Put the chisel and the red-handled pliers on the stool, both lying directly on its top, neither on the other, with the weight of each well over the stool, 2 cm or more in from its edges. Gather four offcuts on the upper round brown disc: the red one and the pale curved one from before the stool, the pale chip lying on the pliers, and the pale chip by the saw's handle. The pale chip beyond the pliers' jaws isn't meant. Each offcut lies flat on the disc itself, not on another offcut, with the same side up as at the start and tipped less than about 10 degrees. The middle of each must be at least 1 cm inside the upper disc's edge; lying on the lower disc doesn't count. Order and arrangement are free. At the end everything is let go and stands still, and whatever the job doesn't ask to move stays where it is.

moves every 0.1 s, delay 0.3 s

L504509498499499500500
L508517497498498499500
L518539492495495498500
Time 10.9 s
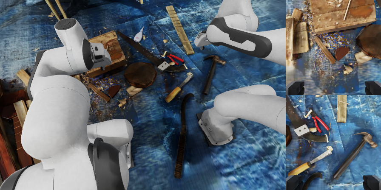C567 R585668390502600501596498527078e613584277 L435667352502600500596498527079e462584239

L527559489493492497500
L537579486489487496496
L542591484485484495500
L544596483483483495495
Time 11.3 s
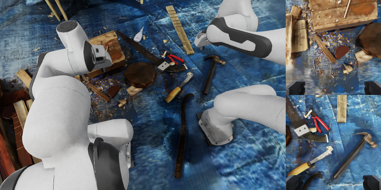C567 R585668390502600501596498527078e613584277 L436672351503600499596498529078e462583241

L544597484482483494500
L541591486484485495500
L538585487486487496500
L530569491490491498500
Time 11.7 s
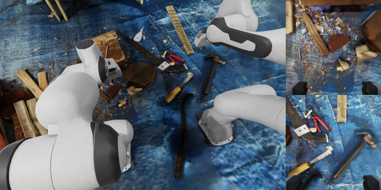C567 R585668390502600501596498527078e613584277 L448695345509599488591497542071e460580253

L524554493493495499500
L515533497495497500500
L510517500497498500500
L507507503
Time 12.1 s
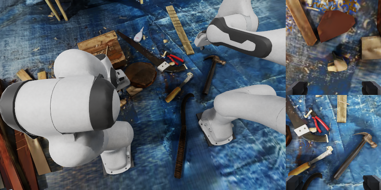C567 R585668390502600501596498527078e613584277 L457718341514597479585499552071e456577277

L506502503
L506502502
L506502501
L506503501
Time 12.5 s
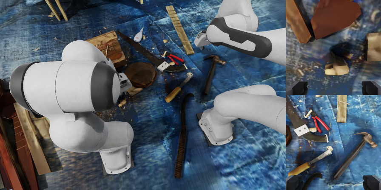C567 R585668390502600501596498527078e613584277 L459724340514596476585500552071e456578287

L504503500
L502503500
L501503500
L500502501
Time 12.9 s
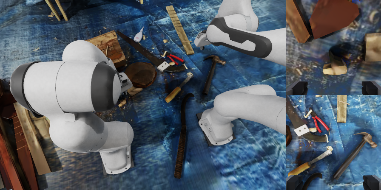C567 R585668390502600501596498527078e613584277 L460724340515596476585500553071e456578287

hold
hold
hold
hold
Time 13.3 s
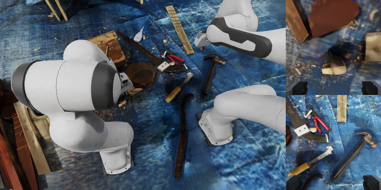C567 R585668390502600501596498527078e613584277 L460724340515596476584501554071e456578288

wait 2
L501506498
L502513496
L504524492500501500500
L505532489500503500500
